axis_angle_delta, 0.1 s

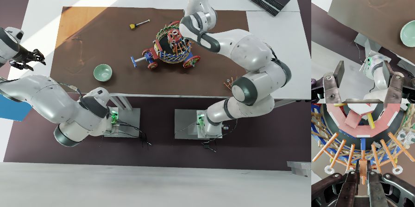R 446 -173 225, -2 -1 -100, 82 -58 -1, 13. L 168 651 368, 1 -1 -100, 51 -86 1, 66. Camera -219 11 1142, 25 1 -97, 3 -100 0

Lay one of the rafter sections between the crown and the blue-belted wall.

right position: 0.1 0.2 -0.1; rotation: 0.09 0.04 -0.99 0.4; gripper: 0.0
left position: 0.0 0.0 0.0; rotation: -0.62 -0.34 -0.71 0.1; gripper: 6.6
